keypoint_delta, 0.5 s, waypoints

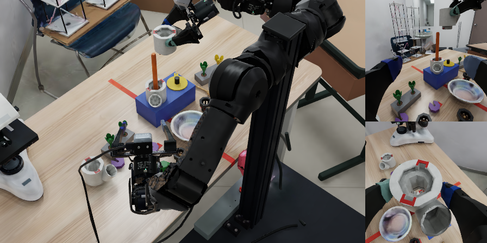R -46 816 1051, -84 49 -24, -28 0 96, 64. L -98 896 797, -7 -24 97, 100 1 7, 89. Camera 1126, 0 74 67, 100 0 0

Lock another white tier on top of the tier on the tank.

R477495498486499543510498465 L500500500504500500496500500
